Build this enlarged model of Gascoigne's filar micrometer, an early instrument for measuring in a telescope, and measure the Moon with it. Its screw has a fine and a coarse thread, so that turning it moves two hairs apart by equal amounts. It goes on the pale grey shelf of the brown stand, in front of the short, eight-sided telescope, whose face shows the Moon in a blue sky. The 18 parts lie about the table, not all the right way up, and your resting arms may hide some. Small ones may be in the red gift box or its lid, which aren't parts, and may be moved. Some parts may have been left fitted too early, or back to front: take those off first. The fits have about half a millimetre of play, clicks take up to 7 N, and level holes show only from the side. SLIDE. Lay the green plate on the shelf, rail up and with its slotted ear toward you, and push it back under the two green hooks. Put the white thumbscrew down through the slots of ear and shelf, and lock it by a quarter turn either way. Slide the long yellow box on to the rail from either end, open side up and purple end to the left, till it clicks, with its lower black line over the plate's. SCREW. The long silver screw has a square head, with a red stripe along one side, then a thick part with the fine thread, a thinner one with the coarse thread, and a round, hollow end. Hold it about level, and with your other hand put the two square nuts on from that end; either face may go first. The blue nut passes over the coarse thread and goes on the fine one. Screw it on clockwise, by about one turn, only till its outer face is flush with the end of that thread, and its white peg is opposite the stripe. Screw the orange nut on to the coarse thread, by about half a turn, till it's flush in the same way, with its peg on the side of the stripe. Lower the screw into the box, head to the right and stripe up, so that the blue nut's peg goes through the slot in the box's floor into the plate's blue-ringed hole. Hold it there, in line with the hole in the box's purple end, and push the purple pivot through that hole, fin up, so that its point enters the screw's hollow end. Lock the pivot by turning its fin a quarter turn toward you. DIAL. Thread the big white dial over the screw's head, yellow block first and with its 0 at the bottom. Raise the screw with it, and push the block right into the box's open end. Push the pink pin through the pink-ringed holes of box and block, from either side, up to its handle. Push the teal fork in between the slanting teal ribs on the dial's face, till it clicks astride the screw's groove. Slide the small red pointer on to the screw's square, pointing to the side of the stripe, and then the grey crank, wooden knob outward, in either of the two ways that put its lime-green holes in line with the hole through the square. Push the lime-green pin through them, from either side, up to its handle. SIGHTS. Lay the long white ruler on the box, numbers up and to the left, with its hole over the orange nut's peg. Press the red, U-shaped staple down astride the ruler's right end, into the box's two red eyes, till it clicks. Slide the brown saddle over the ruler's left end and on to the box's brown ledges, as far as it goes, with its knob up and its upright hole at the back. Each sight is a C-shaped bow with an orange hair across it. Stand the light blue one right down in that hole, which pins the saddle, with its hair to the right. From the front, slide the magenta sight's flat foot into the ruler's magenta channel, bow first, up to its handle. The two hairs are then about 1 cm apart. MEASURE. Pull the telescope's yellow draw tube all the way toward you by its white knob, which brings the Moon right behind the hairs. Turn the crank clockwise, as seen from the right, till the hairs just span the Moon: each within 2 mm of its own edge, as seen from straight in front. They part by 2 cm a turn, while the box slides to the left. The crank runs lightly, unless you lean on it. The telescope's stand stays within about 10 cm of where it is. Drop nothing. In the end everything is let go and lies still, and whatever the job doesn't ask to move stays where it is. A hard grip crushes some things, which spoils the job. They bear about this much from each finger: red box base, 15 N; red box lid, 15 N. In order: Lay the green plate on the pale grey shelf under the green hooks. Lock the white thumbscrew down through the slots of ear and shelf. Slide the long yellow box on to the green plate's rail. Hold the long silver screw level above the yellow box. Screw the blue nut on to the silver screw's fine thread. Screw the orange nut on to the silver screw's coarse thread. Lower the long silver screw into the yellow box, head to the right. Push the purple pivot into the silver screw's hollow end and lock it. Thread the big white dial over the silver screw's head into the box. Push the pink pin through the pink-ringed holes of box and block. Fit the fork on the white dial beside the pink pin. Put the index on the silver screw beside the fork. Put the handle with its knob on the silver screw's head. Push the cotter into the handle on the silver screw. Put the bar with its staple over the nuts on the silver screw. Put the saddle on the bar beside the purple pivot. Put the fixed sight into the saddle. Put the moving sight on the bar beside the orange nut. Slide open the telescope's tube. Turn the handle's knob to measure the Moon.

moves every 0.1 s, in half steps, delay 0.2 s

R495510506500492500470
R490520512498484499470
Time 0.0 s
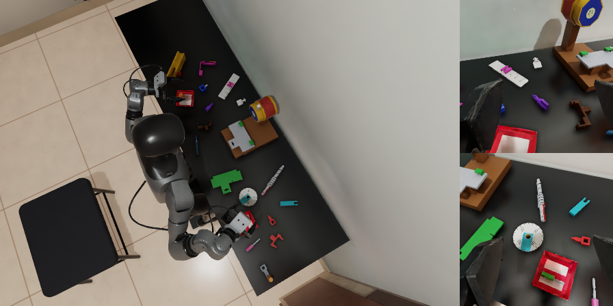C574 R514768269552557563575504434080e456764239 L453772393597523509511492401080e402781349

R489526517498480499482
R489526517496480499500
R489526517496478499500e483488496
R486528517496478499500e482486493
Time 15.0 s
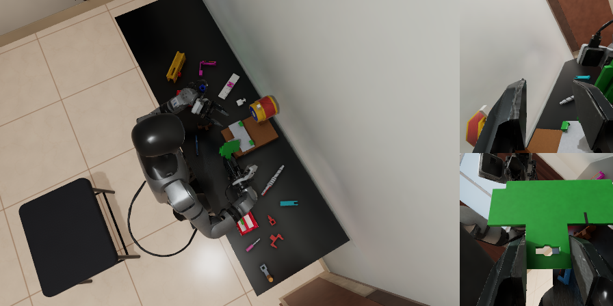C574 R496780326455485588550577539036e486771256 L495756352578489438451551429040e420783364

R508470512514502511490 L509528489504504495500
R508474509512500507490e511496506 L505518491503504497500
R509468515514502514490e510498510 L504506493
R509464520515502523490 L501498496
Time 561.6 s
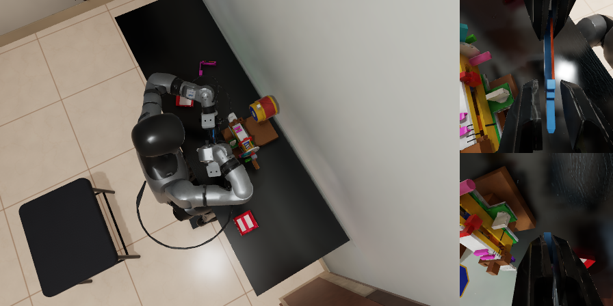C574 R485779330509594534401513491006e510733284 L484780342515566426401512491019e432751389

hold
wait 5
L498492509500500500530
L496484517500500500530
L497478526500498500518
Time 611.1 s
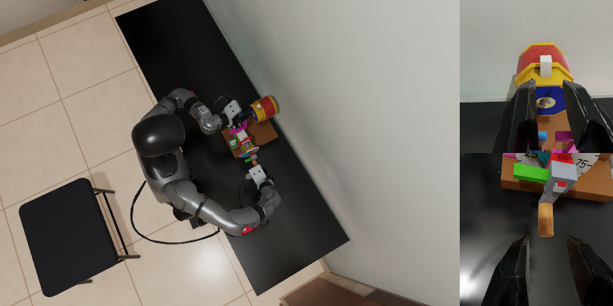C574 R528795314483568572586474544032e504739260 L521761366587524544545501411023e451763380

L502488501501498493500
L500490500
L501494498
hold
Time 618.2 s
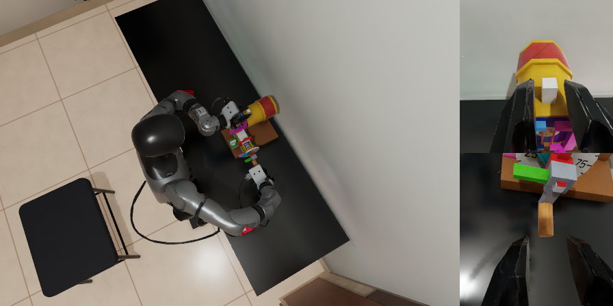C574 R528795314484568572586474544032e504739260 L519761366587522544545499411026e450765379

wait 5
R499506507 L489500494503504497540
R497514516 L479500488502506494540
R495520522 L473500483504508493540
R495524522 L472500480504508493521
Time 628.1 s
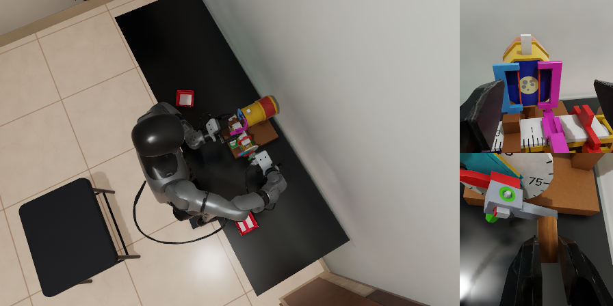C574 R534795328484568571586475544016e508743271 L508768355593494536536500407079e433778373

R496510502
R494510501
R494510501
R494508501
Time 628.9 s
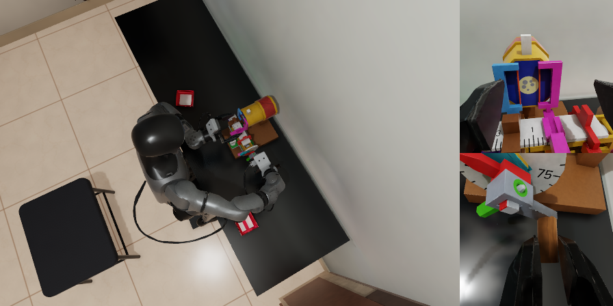C574 R533797327484568571586475544016e508744271 L508768355593494536536500407079e433778373

R497504500
R494506501
R493508499
R494510498
R497508497
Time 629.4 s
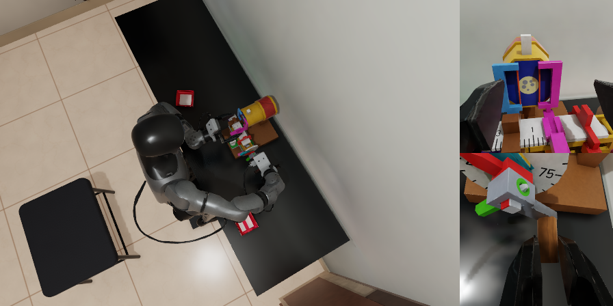C574 R533798327484568571586474544016e508744271 L508768355593494536536500407079e433778373

R497506497
R494506498
R493508496
R491510495
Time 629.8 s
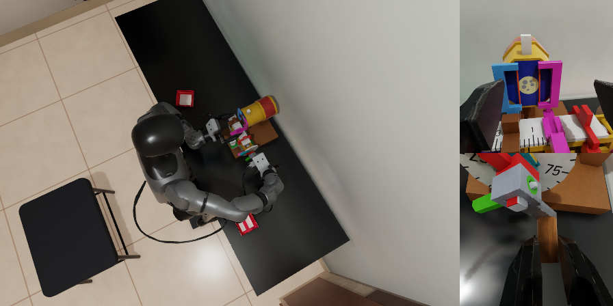C574 R532799327484568572586474544016e508745270 L508768355593494536536500407079e433778373

R493508496
R495506496
R497504497
hold
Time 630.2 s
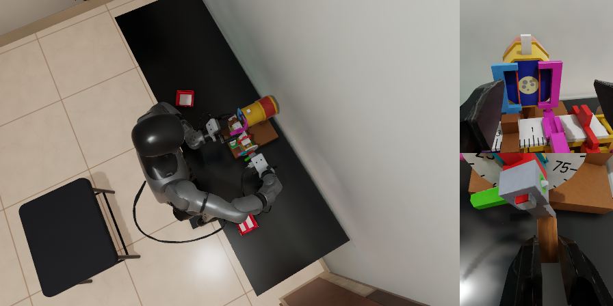C574 R531800327484568572586474544016e508744270 L508768355593494536536500407079e433778373

hold
R500502497500500500518
R498502499500500500518
R501502498498500499515
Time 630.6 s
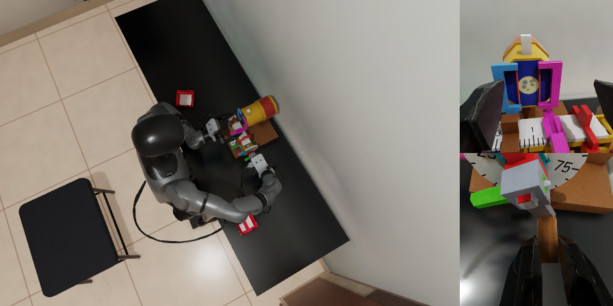C574 R531800327484568572586474544017e507744270 L508768355593494536536500407079e433778373

R503500500
R503498500
hold
hold
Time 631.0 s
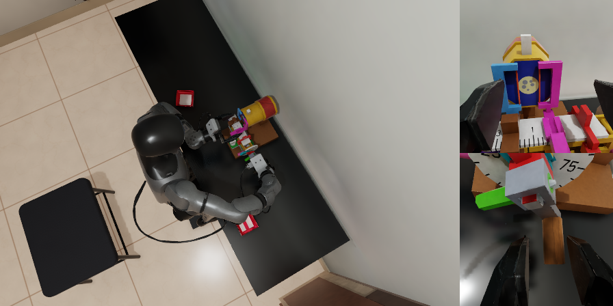C574 R530801326484568571586474544033e507745269 L508768355593494536536500407079e433778373

hold
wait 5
R502494491 L488498496500504500500
R503486484 L478494492500508500500
R504482480 L470490489500510500500
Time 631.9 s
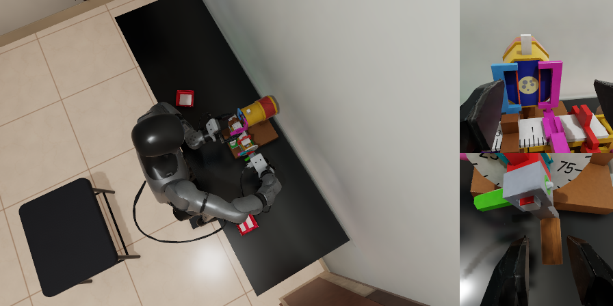C574 R530800326484568571586474544033e507744269 L507768355593494536536500407079e433778373

R500480482 L469486488498510499500
R500480484 L470486486498510499500
R500478484 L472488487501510498500
R500482490 L478490489501508498500
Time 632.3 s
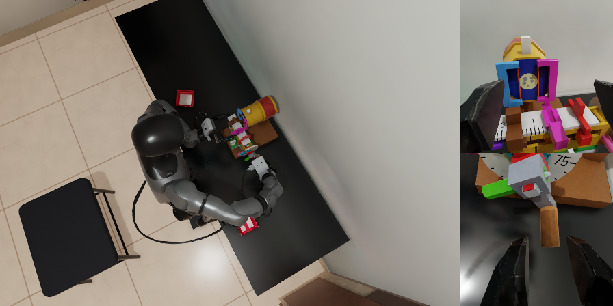C574 R532797322485569571586474544033e507742267 L502767353595495530530500405079e429776375

R500482490 L485494493
R500482490 L493496496
R502480488
R502482491
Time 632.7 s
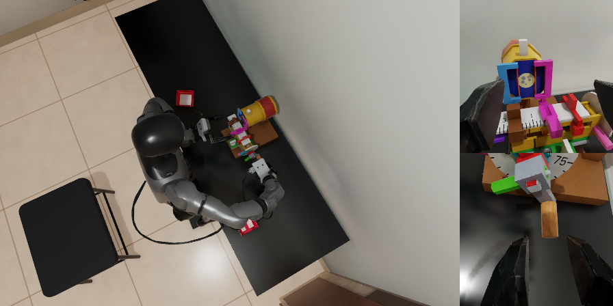C574 R532795320485569570586474544033e507740265 L500765352596495527527500404079e427775376

R501482493
R502484494
R502484494
R501486496
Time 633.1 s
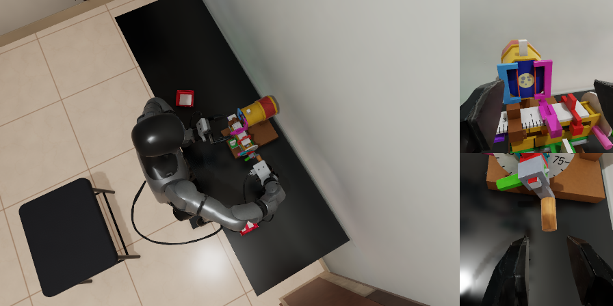C574 R532793317484569570586474545033e506739263 L499765352596495527527500404079e426775376

R502486494
R501488496
R501488498
R501488498
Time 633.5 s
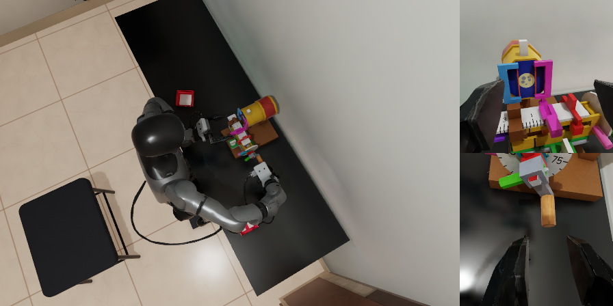C574 R533791316484569570586474545033e506738262 L499765352596494527527500404079e426775376

R503488497
R504488495
R503486497
R504486495
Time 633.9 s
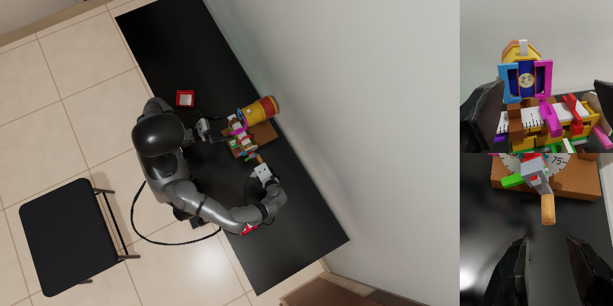C574 R533790315484569570586474545033e505737261 L499765352596494527527500404079e426775376

R504488495
R500488497
R501490498
R501492498
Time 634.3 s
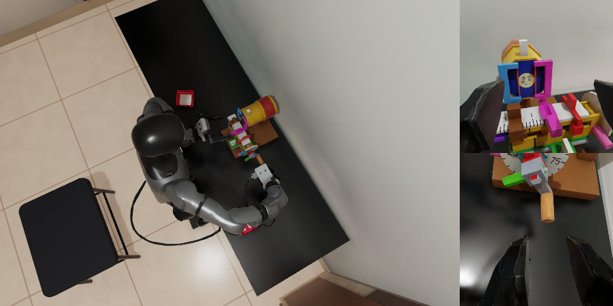C574 R533789313484569570586474545033e505737261 L499765352596494527527500404079e426775376

R500494503
R500494503
R500496503
R500496503
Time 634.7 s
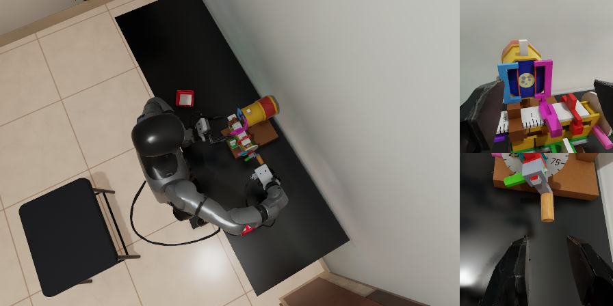C574 R533788313484569571586474545033e505736260 L499765352596494527527500404079e426775376

R500496503
hold
hold
hold
hold
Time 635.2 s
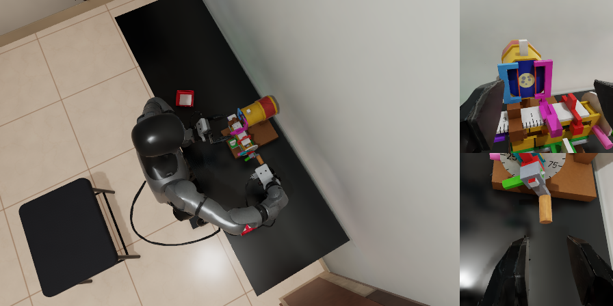C574 R533787313484568571586474544033e505736260 L499765352596494527527500404079e426775376

hold
hold
hold
hold
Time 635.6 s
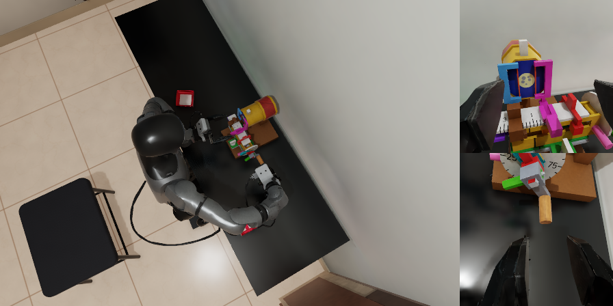C574 R533787313484568571586474544033e505736260 L499765352596494527527500404079e426775376

hold
hold
hold
hold
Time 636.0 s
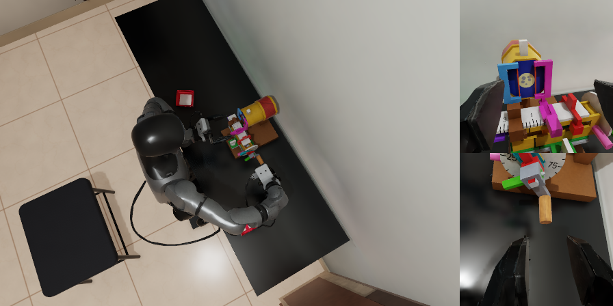C574 R533787313484568571586474544033e505736260 L499765352596494527527500404079e426775376

hold
hold
hold
hold
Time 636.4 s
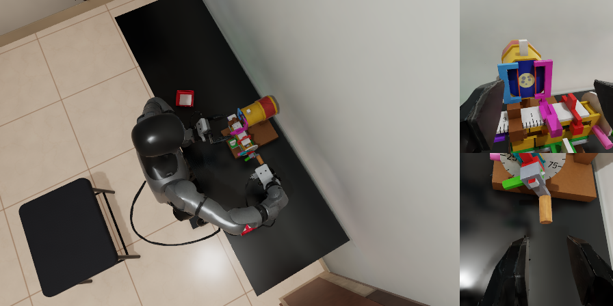C574 R533787313484568571586474544033e505736260 L499765352596494527527500404079e426775376

done
